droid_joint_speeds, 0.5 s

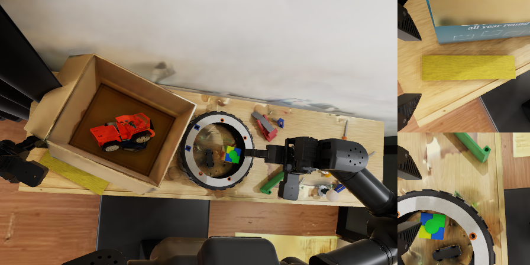R joints -95 -76 97 -126 3 -34 88, 307 -237 131, 0 0 -100, 6 100 0, 68. L joints -43 116 -63 -112 9 -28 -61, 241 455 97, 1 -20 -98, -90 43 -10, 82. Camera 277 230 1019, 9 -27 -96, 8 -96 28

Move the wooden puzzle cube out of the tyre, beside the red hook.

[0.11, 0.03, 0.08, 0.04, 0.22, 0.01, -0.17, 0.38, 0.00, 0.00, 0.00, 0.00, 0.00, 0.00, 0.00, 0.24]
